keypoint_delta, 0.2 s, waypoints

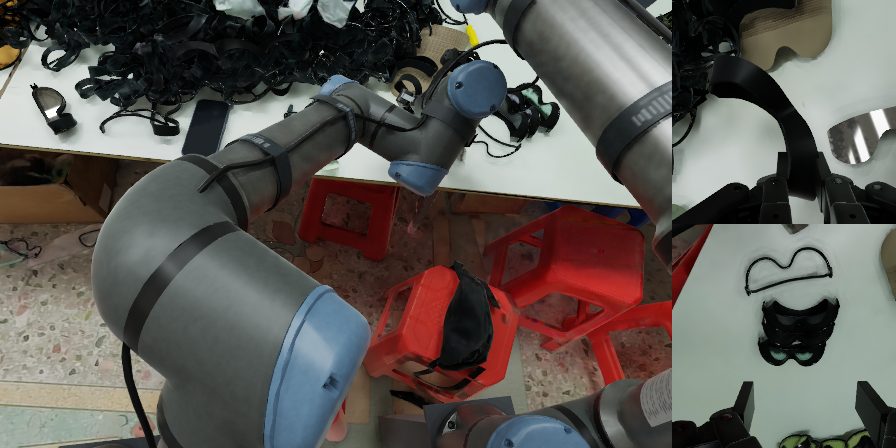R 388 491 586, 34 92 18, -54 3 84, 70. L 212 659 550, -1 84 54, 87 27 -41, 19. Camera 776, 6 91 42, 100 -6 0

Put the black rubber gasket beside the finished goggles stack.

R500500500502500496497500504 L502495487474492513511498502
